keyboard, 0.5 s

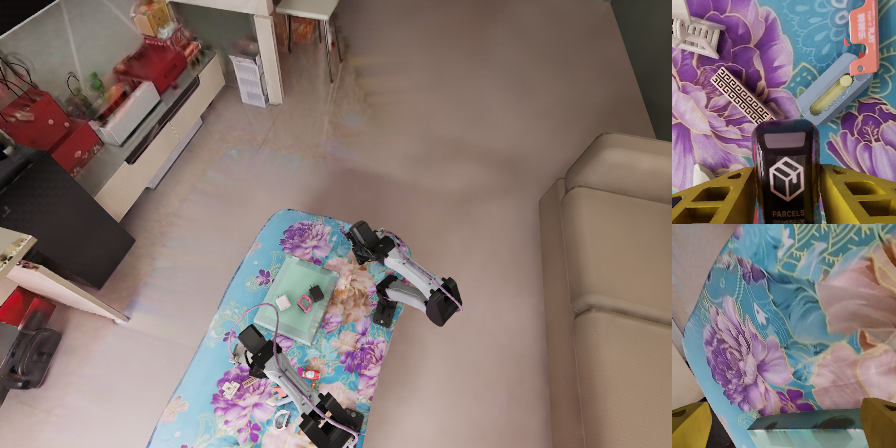R 70 1137 624, -30 80 51, 44 59 -68, 74. L -242 1162 199, -29 96 4, 21 2 98, 32. Camera 1269, 0 84 54, 100 0 0

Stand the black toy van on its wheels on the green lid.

L> d33 r4 w42 e13 x4
